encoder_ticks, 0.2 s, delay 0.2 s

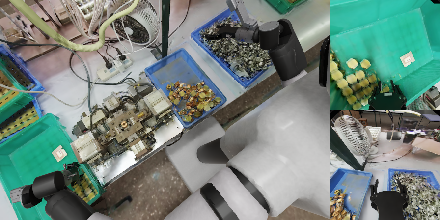R joints -9 14 3 -125 10 61 5, 466 -229 129, 80 10 -59, 14 -99 2, 70. L joints 17 55 -22 -75 -135 39 66, 286 609 -16, 19 3 -98, 95 -27 18, 36. Camera 110 279 736, 26 -17 -95, -55 -83 0
1948,2203,2084,627,2160,2747,2108,70,2237,2675,1798,1198,509,2497,2804,36

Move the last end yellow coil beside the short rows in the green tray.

1948,2203,2084,627,2160,2747,2108,70,2250,2669,1792,1182,504,2491,2810,13
